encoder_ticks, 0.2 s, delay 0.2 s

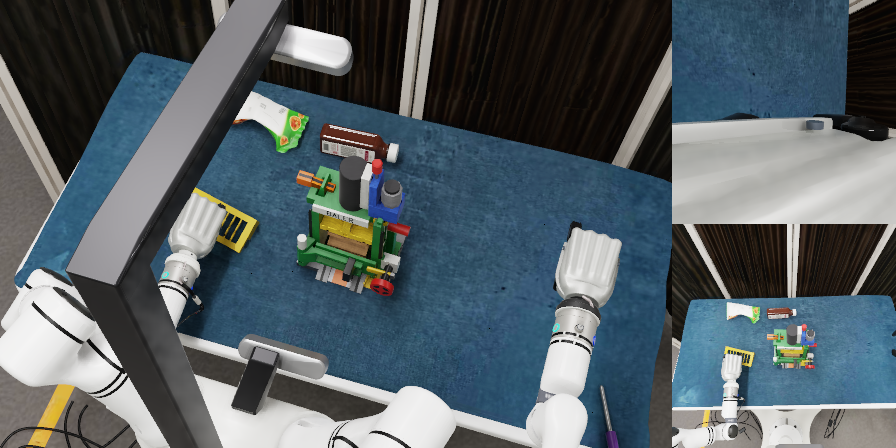R joints -20 -88 85 -116 -20 10 -98, 425 -386 281, 45 31 -84, 88 1 48, 46, tips -14 70 142, -26 132 141, -27 81 80, -45 84 77, -63 89 72. L joints -26 -115 -9 -71 63 83 77, 415 256 40, 39 18 -90, 91 -21 36, 40, tips 12 72 142, 25 129 140, 30 85 81, 49 88 78, 67 93 74. Camera -295 -242 1502, 47 16 -87, 31 -95 0
1826,1042,3012,731,1821,2159,932,46,-14,70,142,-26,132,141,-27,81,80,-45,84,77,-63,89,72,1756,739,1941,1242,2766,2994,2929,40,12,72,142,25,129,140,30,85,81,49,88,78,67,93,74

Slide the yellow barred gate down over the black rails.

1826,1042,3012,732,1821,2159,932,53,-14,71,142,-26,131,141,-27,81,80,-45,84,77,-63,89,72,1746,710,1940,1317,2768,2973,2888,37,12,72,142,25,130,140,30,85,81,49,88,78,67,93,74
